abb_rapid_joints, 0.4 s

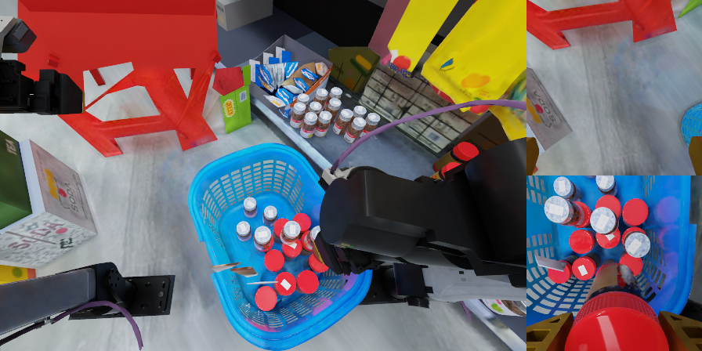R joints 79 65 72 -86 10 56, 64 -130 342, 21 14 -97, 38 -92 -6, 50. L joints 12 77 98 -83 6 11, 277 351 435, 47 0 -88, -2 -100 -1, 93. Camera -13 8 694, 49 -4 -87, -4 -100 2
T_ROB_R: MoveAbsJ [78.7,65.3,72.3,-86.4,10.1,56.0], vmax, fine, tool0;
T_ROB_R: g_MoveTo 50.4;
T_ROB_L: MoveAbsJ [11.6,77.1,98.0,-83.1,5.5,11.3], vmax, fine, tool0;
T_ROB_L: g_MoveTo 93.0;

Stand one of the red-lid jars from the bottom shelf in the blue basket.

T_ROB_R: MoveAbsJ [91.6,64.1,51.3,-68.8,13.4,65.9], vmax, fine, tool0;
T_ROB_R: g_MoveTo 8.5;
